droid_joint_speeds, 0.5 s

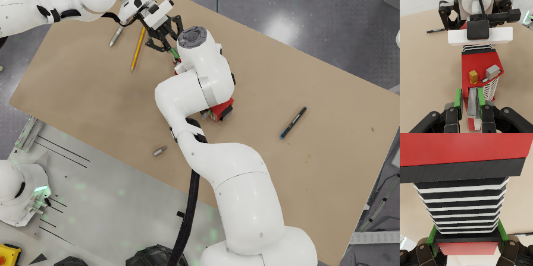R joints 25 25 13 -91 -14 99 -22, 507 -89 94, -12 -30 -95, 93 -36 -1, 71. L joints 33 51 -58 -92 -23 115 107, 598 87 116, -32 -82 -47, -93 36 0, 20. Camera 275 -137 1181, 11 6 -99, 43 -90 0

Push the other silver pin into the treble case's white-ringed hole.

[0.01, -0.07, 0.00, 0.01, 0.00, -0.04, 0.07, 0.00, 0.00, 0.00, 0.00, 0.00, 0.00, 0.00, 0.00, 1.00]
